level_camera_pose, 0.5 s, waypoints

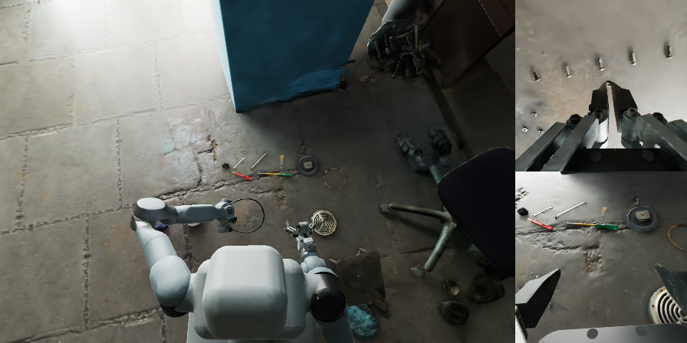R 192 1327 219, -11 59 80, 99 -2 15, 101. L -164 1523 229, 0 100 0, -99 0 17, 6. Camera 1554, 0 94 33, 100 0 0
R548832305489559580599498515101 L459881307500600500401500517006

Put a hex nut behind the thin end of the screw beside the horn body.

L445882301500600501402500517003
